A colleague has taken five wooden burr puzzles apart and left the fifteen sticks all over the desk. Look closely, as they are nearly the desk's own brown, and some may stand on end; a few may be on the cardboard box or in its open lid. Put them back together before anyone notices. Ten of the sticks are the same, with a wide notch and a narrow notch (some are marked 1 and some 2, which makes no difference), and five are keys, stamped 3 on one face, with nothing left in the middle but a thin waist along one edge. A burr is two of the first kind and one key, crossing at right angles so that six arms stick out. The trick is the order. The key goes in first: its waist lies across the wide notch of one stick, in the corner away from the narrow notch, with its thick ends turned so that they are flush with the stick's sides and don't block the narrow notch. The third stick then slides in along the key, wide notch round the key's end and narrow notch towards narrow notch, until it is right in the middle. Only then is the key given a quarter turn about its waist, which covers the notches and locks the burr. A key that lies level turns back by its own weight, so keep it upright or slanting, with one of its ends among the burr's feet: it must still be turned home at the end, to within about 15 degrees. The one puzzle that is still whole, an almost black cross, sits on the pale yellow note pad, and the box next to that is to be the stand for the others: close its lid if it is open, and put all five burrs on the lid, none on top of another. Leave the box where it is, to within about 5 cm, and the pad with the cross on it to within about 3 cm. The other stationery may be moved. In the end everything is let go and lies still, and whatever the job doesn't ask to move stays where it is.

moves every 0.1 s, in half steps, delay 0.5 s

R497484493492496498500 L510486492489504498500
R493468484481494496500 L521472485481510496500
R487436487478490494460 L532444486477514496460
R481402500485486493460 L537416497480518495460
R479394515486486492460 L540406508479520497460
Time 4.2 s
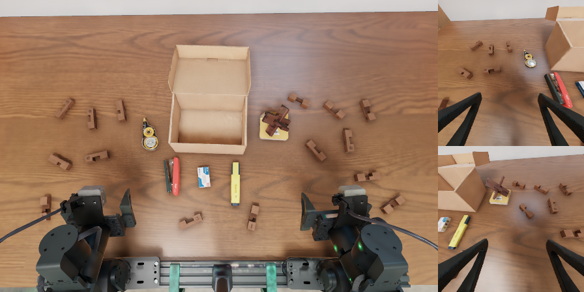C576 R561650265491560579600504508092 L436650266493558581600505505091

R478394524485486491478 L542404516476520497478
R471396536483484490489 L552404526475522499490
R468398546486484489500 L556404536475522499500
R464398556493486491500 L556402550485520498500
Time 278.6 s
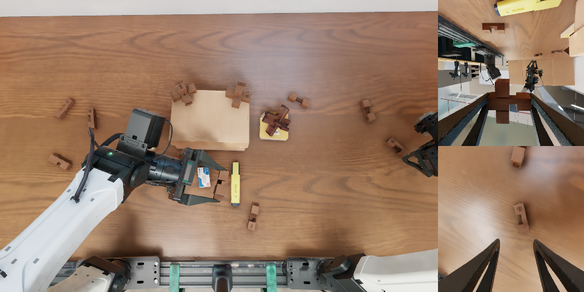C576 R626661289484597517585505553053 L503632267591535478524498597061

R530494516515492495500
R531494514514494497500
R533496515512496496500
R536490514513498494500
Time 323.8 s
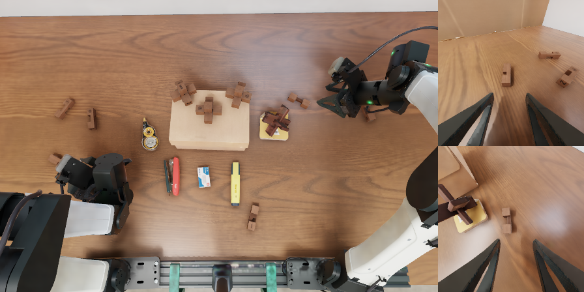C576 R573662330442575532554506584052 L406667282419541542547501588052

R488486493511498509500
R489486496511498509500
R488486493508498510500
R490482497510496511500
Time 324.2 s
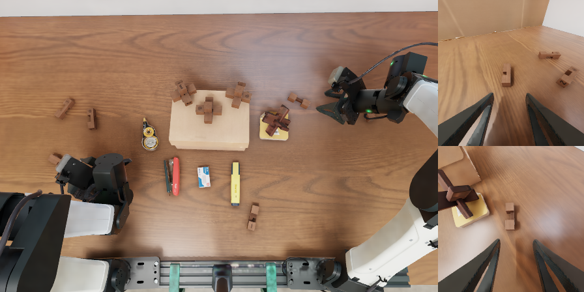C576 R572665328440573533551503586052 L406667282419541542547501588052

R491478499509496508500
R490476501509498508500
R489478503509498508500
R487478502507498509500
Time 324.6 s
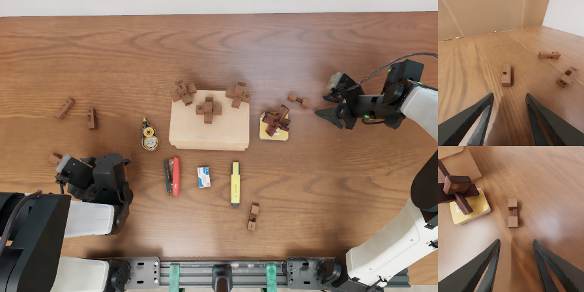C576 R572668327439572533551503586052 L406667282419541542547501588052

R489474503507498509500
R489474503507498509500
R491476504508498507500
R493480503505498503500
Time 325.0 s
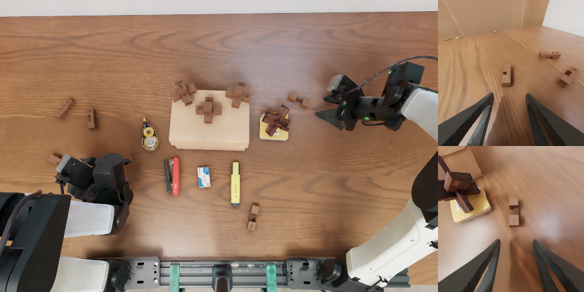C576 R572669326439571534550502586052 L406667282419541542547501588052

R496484502
R499486502
R501486503
R499490502
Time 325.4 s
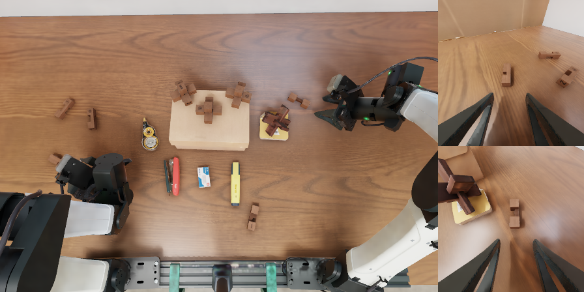C576 R571668326436569534550503587052 L406667282419541542547501588052

R500496500
hold
hold
hold
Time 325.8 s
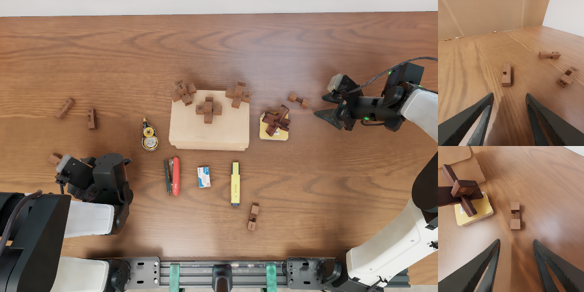C576 R571666327436568535549502587052 L406667282419541542547501588052

R478522498496500500500 L489506496497498498500
R462540498493498500500 L480512490
R460544497490500501500 L480512490494498499500
R457546502490500501500 L478514501493502500500
R462550505490502501500 L475508515
R473550502487504502500 L480510514495504501500
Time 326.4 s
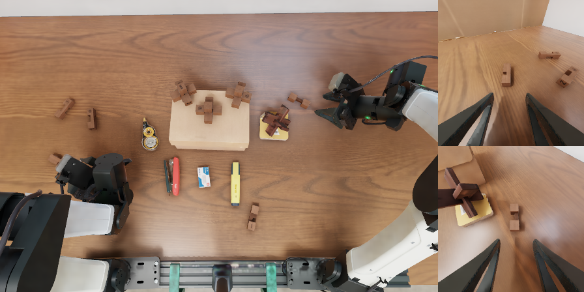C576 R571666327436568536549501587052 L405667282419541542546501589052

R484544500487504502500 L483506520495506501500
R495538501490506501500 L485504526497506501500
R499534506493504500500 L482502529
R497532505493504500500 L485500528
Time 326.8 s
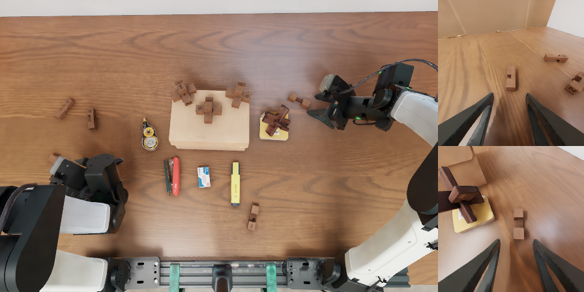C576 R565668328435567536548498588052 L401668281418541540543499590052

R497532505493504500500 L488500528501506503500
R499530506493504500500 L490498524
R498532503491502499500 L490506517497506501500
R496532502493502500500 L490508513496506500500
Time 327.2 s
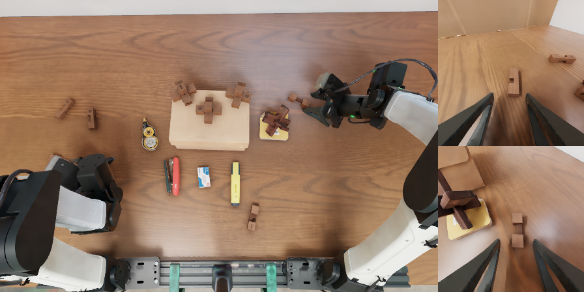C576 R564668330436567537549499587052 L398669283418542539543500590052

R496532502493502500500 L494506513497506501500
R496532502493502500500 L498504515
R496532502491502499500 L501500514
R496526502493502500500 L499498513
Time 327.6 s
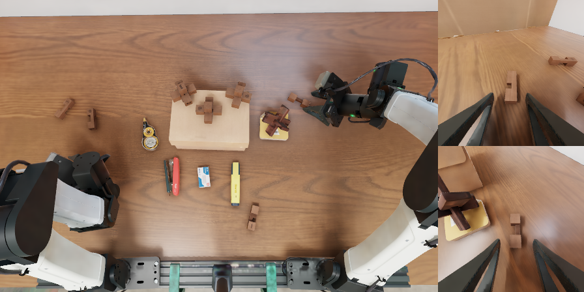C576 R564668330436567538549498587052 L396670284418541540544500590052

R499510506 L499496513
R502500508 L499496513
R502496508 L498498511
R502496508 L499498506
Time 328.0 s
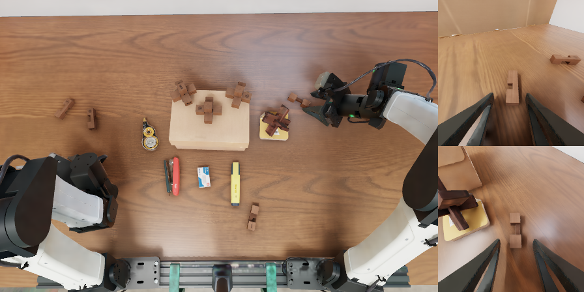C576 R564671330436567537550501587052 L395671284419542541545501589052

R501498505
R499498502
R498500499
hold
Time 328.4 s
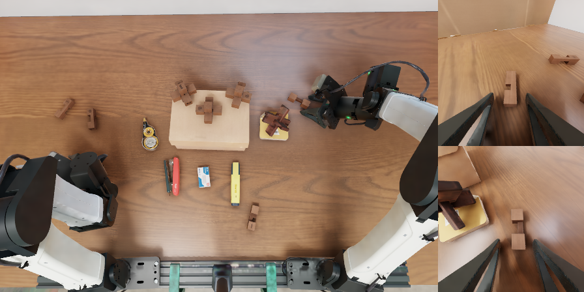C576 R564673330436568536550502586052 L395671285419542542546501589052

hold
hold
R501500498500500500460 L500500500500498500460
R501500498500500500460 L500500500500498500460
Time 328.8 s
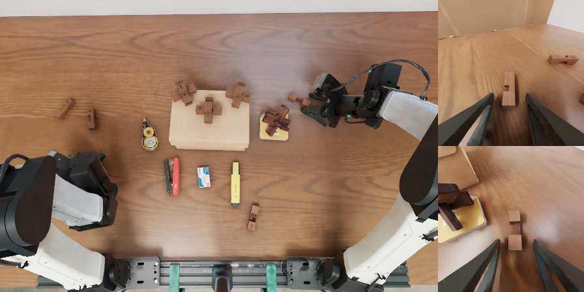C576 R564672331436568536550501586052 L395671286419542542546501589052

R501500498500500500469 L500500500500498500469
R501500498500500500483 L501500498500498500482
R501500498500500500483 L501500498500500500483
R501502498500500500483 L502500497500500500483
R501490498 L502490497
R501480498 L502480497
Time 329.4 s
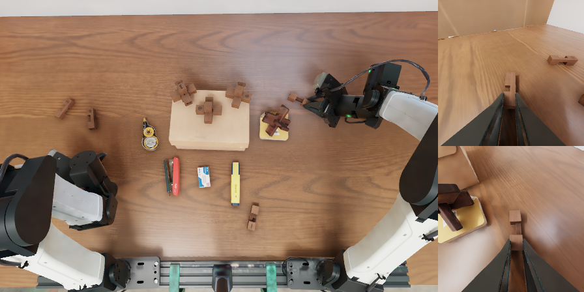C576 R564672331436568536550501586018 L395671286419542542546501589018

R501460498 L501460498
R502438501 L500440500
R501438505 L509434517502508501490
R505442515511500497490 L518438532496518500490
R505452515511500497490 L527440556496528500490
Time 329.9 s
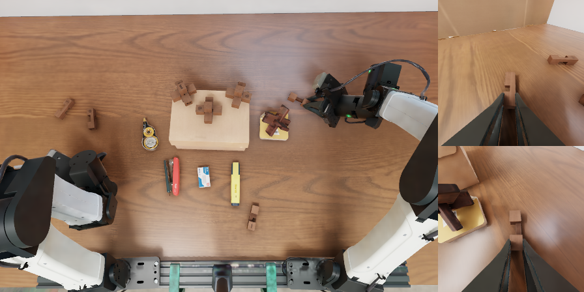C576 R564672331436568536550501586018 L395670286419543541546503589018

R504462509508500498490 L535434577500536500490
R504464509507500497490 L533446569502534501490
R504464509507500497490 L540448566499536502490
R503468511508500498490 L546448567496540502490
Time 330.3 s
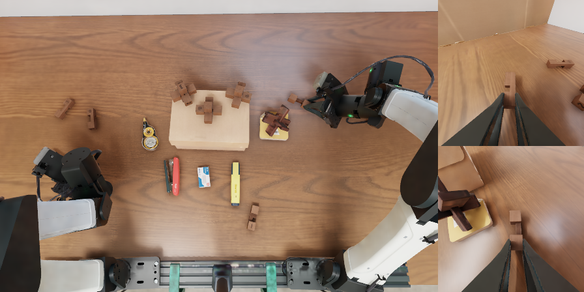C576 R563669330435568534550504586018 L395663285420546539547507588018

R500480507505500499490 L543450564499538502490
R500494500 L547444566502540504490
L555446564500544504490
L552450557500540504490
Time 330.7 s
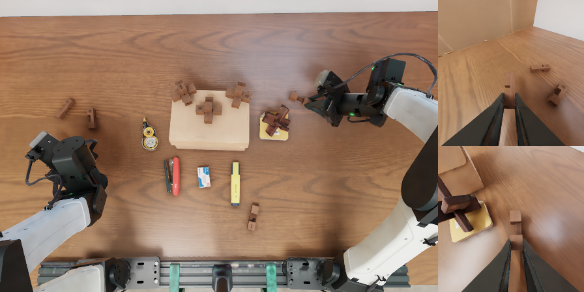C576 R564667330436568535550504586018 L399655293427547549559508580018

L555444559501544505490
L563442559501546505490
L556448550501542505490
L562444552503544507490
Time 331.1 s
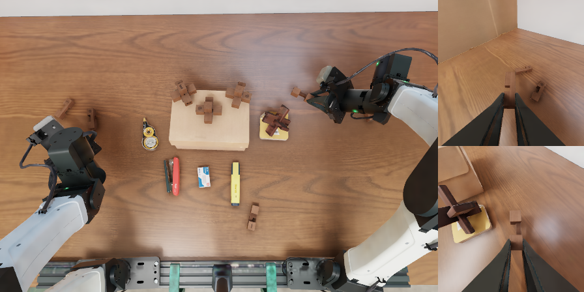C576 R564664331436568537550501586018 L405649301436548560572510569018

L570444551502548508490
L562450544505540508490
L568446543507544509490
L575446543505548510490
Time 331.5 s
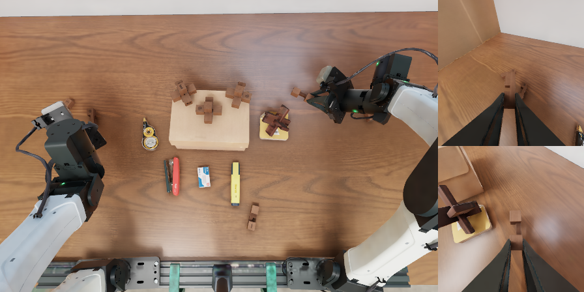C576 R564664331436568536550501586018 L413643308447548570583512554018

L563450535505540510490
L569446537507544511490
L577446535507548511490
L592440537511556513490
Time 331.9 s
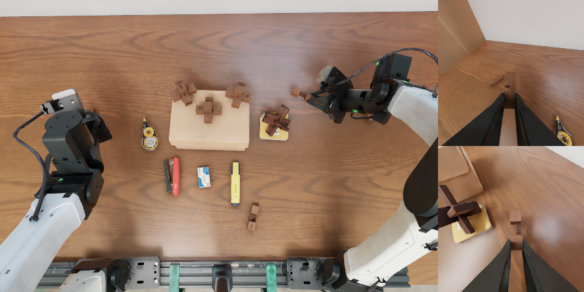C576 R564664331436568536550501586018 L420638313459547578591515539018

L598436535512560514490
L601438530513560517490
L603438527515560518490
L604438521516560519490
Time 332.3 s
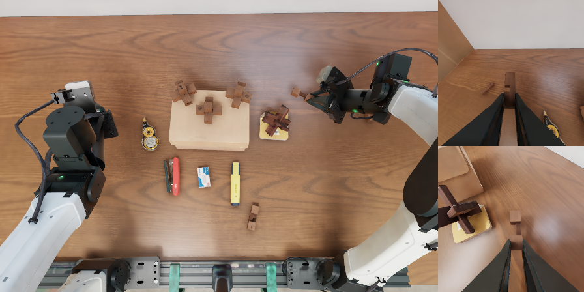C576 R564664331436568536550501586018 L429634317472546584596519521018

L602438517517560518490
L574448512516544512490
L571450510517542510490
L568454508517540510490
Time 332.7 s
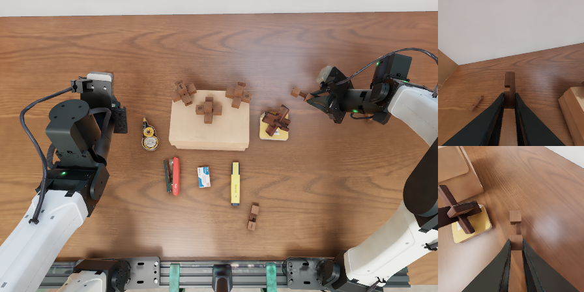C576 R564664331436568536550501586018 L442629321493543590597525496018

L570452507519540511490
L556458508516532508490
R501496498500498496490 L550464507515528507490
R505492496501496491490 L545466506515526507490
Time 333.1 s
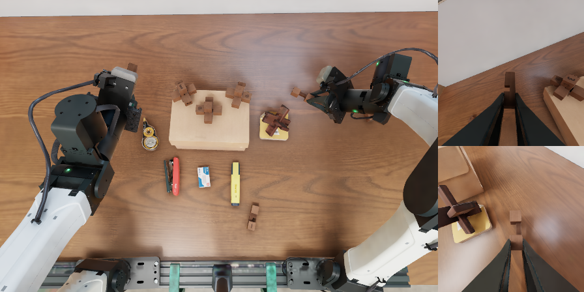C576 R564664331436568536550501586018 L452625323510540591592532476018

R507488497501494487490 L546468505513524506490
R508482502504494486490 L542472504513522506490
R508480507507494485490 L539472505511522504490
R508480507508494486490 L536474506511520504490
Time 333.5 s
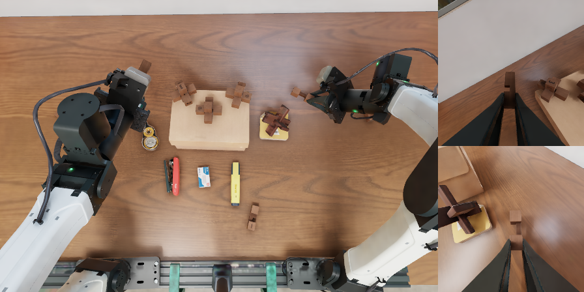C576 R564664330436568536550502586018 L459622323520536591587537466018

R507482504507494485490 L539474505511520504490
R505482503506494487490 L537476504510520503490
R504484505506494490490 L530476504510516503490
R503486507507496492490 L523476504508514502490
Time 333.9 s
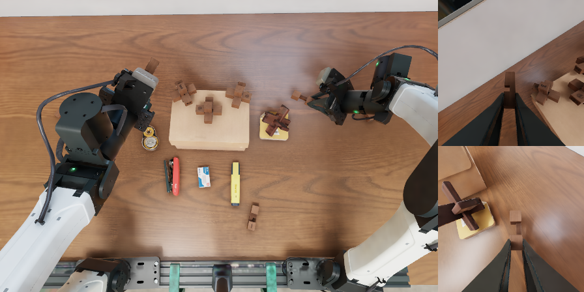C576 R564664329438572533549503587018 L463620323526534590583540461018

R503490507508496495490 L520478505508512502490
R503490507508498495490 L520478505507510500490
R501490505506498494490 L517482506507508500490
R502490504505498496490 L514484504504508500490
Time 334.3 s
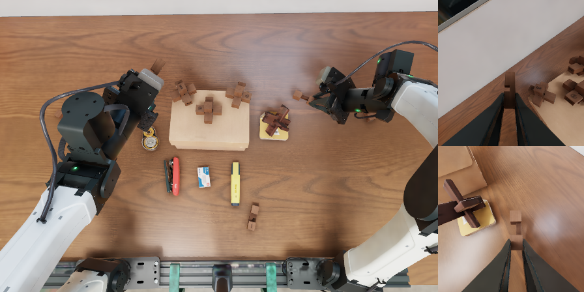C576 R565663328441574532547500588018 L465620323530533589580542457018

R501492503 L511490502504506500490
R501496503 L506494501
hold
hold
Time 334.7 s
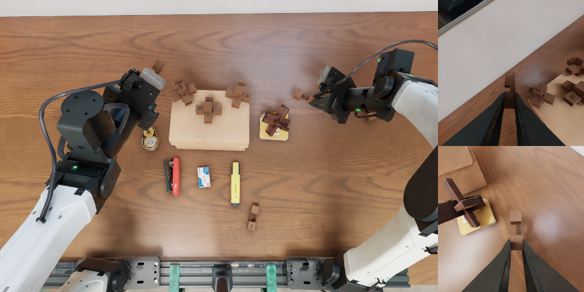C576 R565663329441575532547499588018 L467618323532532589579543456018

hold
R502484501503494488490 L525494497504512505490
R507470500507488476490 L551488493511528509490
R512454500511484467490 L570482488518538513490
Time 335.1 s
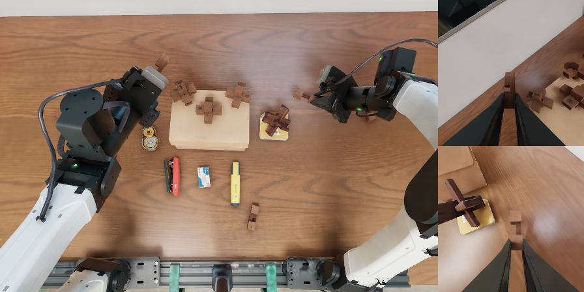C576 R565662329442575532546497589018 L468617324535530589578544455018

R516450500512480461490 L577480485521544515490
R516452496510478457490 L580484480521544515490
R519458492509478454490 L578486479523546516490
R518458490510476452490 L575488475523546516490
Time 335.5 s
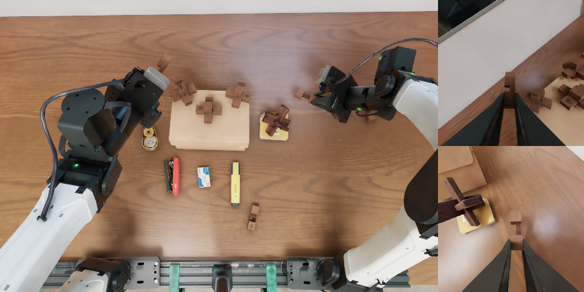C576 R565660329445577531544495590018 L471616323539529587574546451018

R520454486508476451490 L573488472526544515490
R521450485508476451490 L573490467528544515490
R522450483507476450490 L572492466528544515490
R521448480506476452490 L568500464527544514490
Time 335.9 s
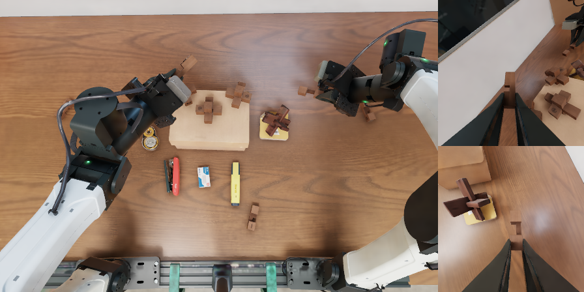C576 R566650328457585531531482593018 L484614321556523579559557442018

R521448477504476451490 L566500460529544513490
R520446475504476451490 L564502457531544511490
R519444472504474451490 L562504455532544510490
R517442468504474451490 L558510453533542508490
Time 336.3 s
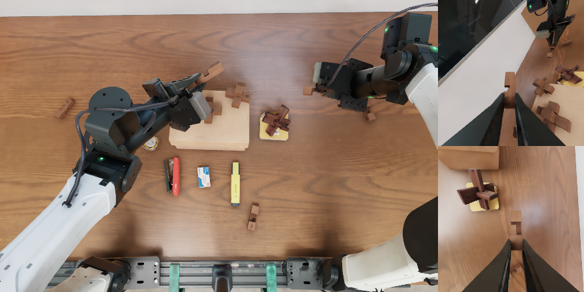C576 R567641325473592530512472595018 L496612317572517567540569440018

R516440465502476450490 L557514452531542507490
R512438461502476450490 L553522448530540509490
R510436460502476450490 L549528446531540507490
R507436457503478453490 L547530442532540505490
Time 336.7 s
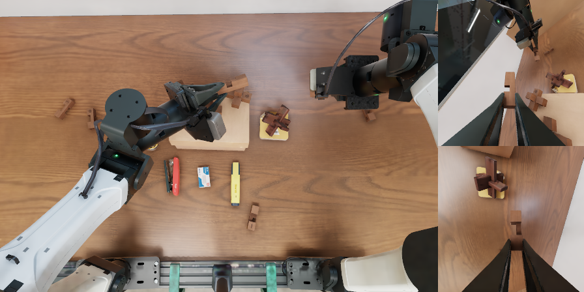C576 R567631320490595530492470595018 L506611311585511551523580445018

R503436455503478453490 L543538440529540506490
R509460470503486464490 L525534454517528506490
R506460471505486465490 L521536454519526504490
R500460461504486463490 L523538451522528502490
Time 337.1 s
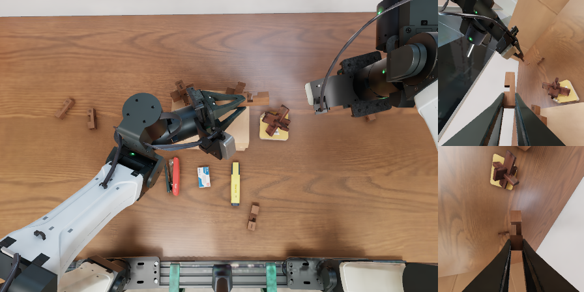C576 R566620313507595531471472591018 L516612304594505533510590458018

R497468466501488468490 L520544456514524504490
R493466461505488468490 L518554450513524506490
R488466458508486467490 L519552446520526502490
R489474463506488471490 L516550451514522504490
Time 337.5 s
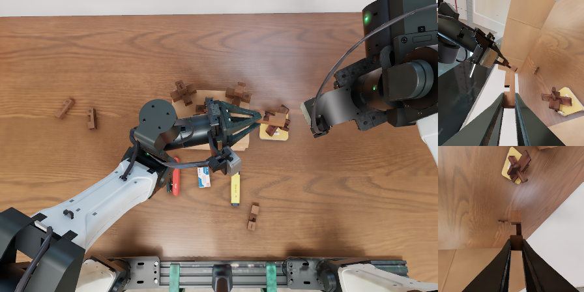C576 R564610307520591536455475586018 L522615297599501517504596472018

R485486458508488472490 L516562447510522506490
R475498457510484468490 L518562443514522504490
R479510464507488474490 L514558450510518503490
R482530468506488475490 L520560451504516505490
